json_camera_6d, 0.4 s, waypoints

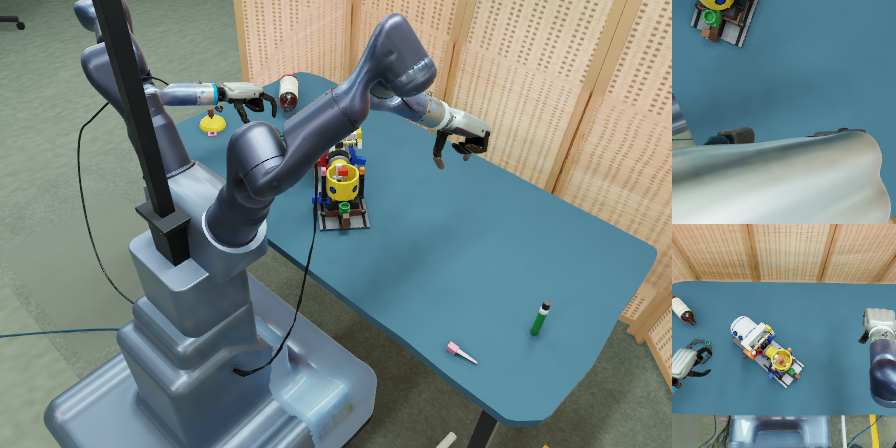R 258 -139 1176, -10 60 79, 88 -32 35, 56, tips -13 84 130, -27 130 150, -30 77 98, -43 78 81, -58 81 72. L -197 -284 1491, 57 77 29, 72 -64 28, 55, tips -2 84 128, 14 127 150, 17 78 90, 32 83 76, 51 85 69. Camera 994, 1 -72 -69
{"right": {"position": [0.258, -0.139, 1.176], "rotation": [-0.462, -0.732, 0.502, 0.882, -0.315, 0.352], "gripper": 0.056, "thumb": [-0.013, 0.084, 0.130], "index": [-0.027, 0.130, 0.150], "middle": [-0.030, 0.077, 0.098], "ring": [-0.043, 0.078, 0.081], "little": [-0.058, 0.081, 0.072]}, "left": {"position": [-0.197, -0.284, 1.491], "rotation": [-0.403, -0.048, 0.914, 0.717, -0.637, 0.283], "gripper": 0.055, "thumb": [-0.002, 0.084, 0.128], "index": [0.014, 0.127, 0.150], "middle": [0.017, 0.078, 0.090], "ring": [0.032, 0.083, 0.076], "little": [0.051, 0.085, 0.069]}}

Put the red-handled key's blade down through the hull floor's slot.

{"right": {"position": [0.258, -0.139, 1.176], "rotation": [-0.462, -0.731, 0.502, 0.881, -0.316, 0.351], "gripper": 0.060, "thumb": [-0.013, 0.084, 0.129], "index": [-0.027, 0.129, 0.150], "middle": [-0.030, 0.077, 0.098], "ring": [-0.043, 0.078, 0.081], "little": [-0.058, 0.081, 0.072]}, "left": {"position": [-0.295, -0.288, 1.552], "rotation": [-0.599, -0.125, 0.791, 0.566, -0.765, 0.308], "gripper": 0.060, "thumb": [-0.002, 0.084, 0.127], "index": [0.015, 0.126, 0.150], "middle": [0.017, 0.078, 0.090], "ring": [0.032, 0.083, 0.076], "little": [0.051, 0.085, 0.069]}}
